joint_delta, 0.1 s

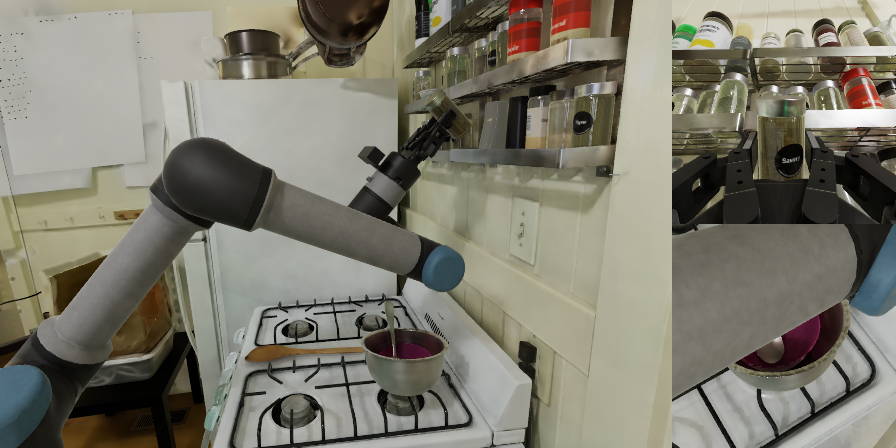R joints -185 -48 73 -255 -97 -8, 728 36 564, 63 -19 75, -28 -96 -1, 39. Camera 262 -520 517, 38 90 -22, 92 -40 -4

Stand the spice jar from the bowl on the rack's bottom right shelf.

R498522473506502502461
